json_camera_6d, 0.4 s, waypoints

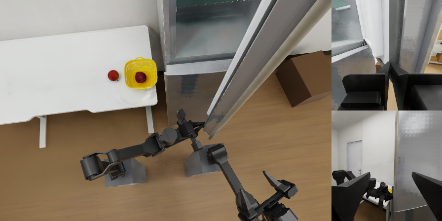R 265 218 631, -55 -83 -1, 82 -55 13, 86. L 165 57 911, 90 -39 18, 43 86 -28, 0. Camera 1224, 0 -32 -95
{"right": {"position": [0.265, 0.218, 0.631], "rotation": [0.116, -0.060, -0.991, 0.824, -0.551, 0.130], "gripper": 0.086}, "left": {"position": [0.165, 0.057, 0.911], "rotation": [0.047, -0.336, -0.941, 0.429, 0.857, -0.285], "gripper": 0.000}}

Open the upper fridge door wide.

{"right": {"position": [0.265, 0.218, 0.631], "rotation": [0.116, -0.059, -0.991, 0.824, -0.551, 0.129], "gripper": 0.086}, "left": {"position": [0.185, 0.074, 0.904], "rotation": [0.045, -0.333, -0.942, 0.397, 0.871, -0.289], "gripper": 0.000}}
